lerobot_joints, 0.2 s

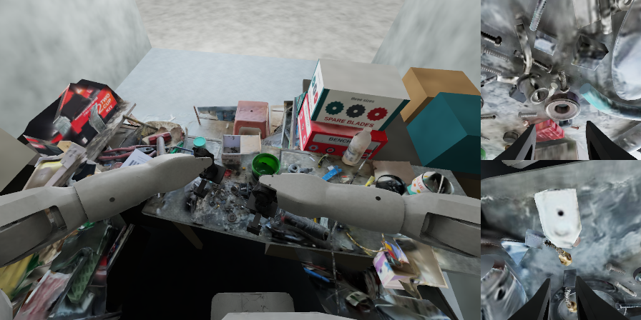R joints -49 -33 87 100 37 -2 78, 425 -14 31, -1 0 -100, 38 92 -1, 21. L joints 55 47 -87 -91 -82 -45 32, 581 164 40, 25 -12 -96, 42 91 0, 42. Torso joints -39. Base. Head 0 55. Camera 162 58 766, 57 0 -82, -1 -100 -1
{"right_j1.pos": -48.6, "right_j2.pos": -33.3, "right_j3.pos": 86.8, "right_j4.pos": 99.9, "right_j5.pos": 37.4, "right_j6.pos": -2.3, "right_j7.pos": 77.6, "right_grip.pos": 23, "left_j1.pos": 54.6, "left_j2.pos": 46.7, "left_j3.pos": -86.7, "left_j4.pos": -91.1, "left_j5.pos": -82.3, "left_j6.pos": -45.4, "left_j7.pos": 32.2, "left_grip.pos": 47, "t1.pos": -39.3, "forward.pos": 0.0, "left.pos": 0.0, "turn_left.pos": 0.0, "pan.pos": 0.0, "tilt.pos": 55.4}

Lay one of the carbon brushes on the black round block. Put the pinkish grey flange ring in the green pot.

{"right_j1.pos": -48.7, "right_j2.pos": -33.3, "right_j3.pos": 86.7, "right_j4.pos": 99.9, "right_j5.pos": 37.4, "right_j6.pos": -2.5, "right_j7.pos": 77.6, "right_grip.pos": 24, "left_j1.pos": 56.9, "left_j2.pos": 46.6, "left_j3.pos": -91.8, "left_j4.pos": -90.9, "left_j5.pos": -81.2, "left_j6.pos": -43.4, "left_j7.pos": 31.6, "left_grip.pos": 46, "t1.pos": -39.3, "forward.pos": -0.2, "left.pos": 0.0, "turn_left.pos": 0.0, "pan.pos": 0.0, "tilt.pos": 55.4}
